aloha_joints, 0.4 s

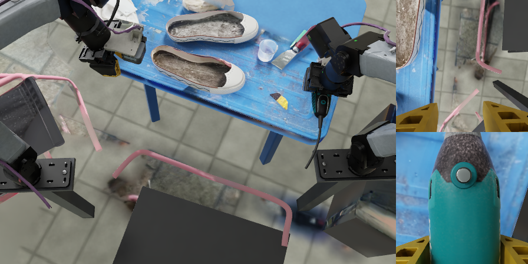R joints 27 71 35 -44 9 38, 196 -330 33, 22 -6 -97, -22 -98 2, 47. L joints -39 93 80 -70 18 68, 212 163 151, -11 -31 -94, -95 31 1, 34. Camera -257 1 903, 37 -1 -93, -3 -100 0
[-0.681, 1.628, 1.394, -1.219, 0.318, 1.180, 0.37, 0.469, 1.243, 0.603, -0.762, 0.158, 0.671, 0.51]

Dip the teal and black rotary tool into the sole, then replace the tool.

[-0.681, 1.628, 1.394, -1.219, 0.318, 1.180, 0.38, 0.465, 1.253, 0.570, -0.657, 0.181, 0.671, 0.39]
